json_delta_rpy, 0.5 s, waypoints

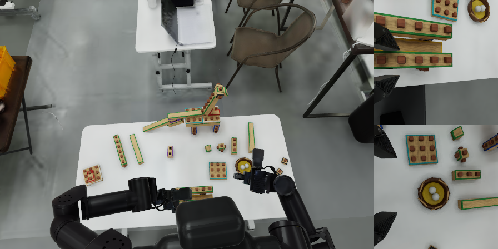R 345 -256 180, 31 -2 -95, -19 -98 -4, 85. L 246 37 142, -2 -50 -87, -100 1 1, 41. Camera 7 38 1464, 45 -2 -89, -7 -100 -1

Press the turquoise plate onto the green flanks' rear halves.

{"right": {"position": {"x": 70.8, "y": 85.0, "z": -90.7}, "rotation": {"roll": -1.2, "pitch": 2.9, "yaw": 5.2}, "grip": 1.00}, "left": {"position": {"x": 26.5, "y": 112.6, "z": 56.2}, "rotation": {"roll": -5.1, "pitch": 4.3, "yaw": 19.6}, "grip": 0.41}}
